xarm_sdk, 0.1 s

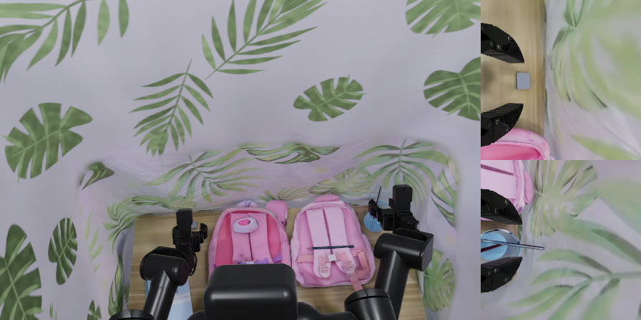R 439 -487 177, 69 -7 -72, -5 -100 5, 52. L 446 169 67, 64 -1 -77, -3 -100 -1, 65. Camera -46 22 1474, 47 -3 -88, -8 -100 -1
right.set_servo_cartesian([439.0, -487.1, 177.1, 176.4, -43.9, -0.6])
right.set_gripper_position(423)
left.set_servo_cartesian([445.7, 169.1, 67.1, -179.2, -39.5, -2.2])
left.set_gripper_position(529)

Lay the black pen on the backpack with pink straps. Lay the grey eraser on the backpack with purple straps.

right.set_servo_cartesian([442.5, -493.1, 180.2, 178.4, -45.5, -3.9])
right.set_gripper_position(424)
left.set_servo_cartesian([445.1, 171.2, 62.8, -179.2, -39.5, -1.2])
left.set_gripper_position(536)
